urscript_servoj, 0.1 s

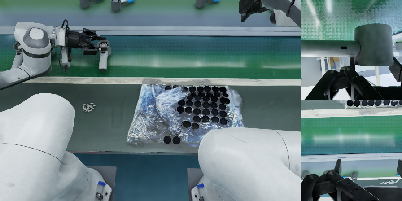R joints -4 -62 -8 -160 -2 126 -8, 347 -274 396, 47 2 -88, 2 100 3, 88. L joints -97 -91 110 -107 21 132 101, 624 230 74, 23 -90 -38, 97 21 11, 58. Camera -123 -9 717, 56 2 -83, 2 -100 -1
servoj([-0.0671, -1.0888, -0.1333, -2.8010, -0.0429, 2.1972, -0.1360]) # right
rq_move(0) # right
servoj([-1.6906, -1.5940, 1.9138, -1.8641, 0.3613, 2.3012, 1.7557]) # left
rq_move(85) # left

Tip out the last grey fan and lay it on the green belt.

servoj([-1.7048, -1.6013, 1.9194, -1.8557, 0.3500, 2.3506, 1.8257]) # left
rq_move(203) # left
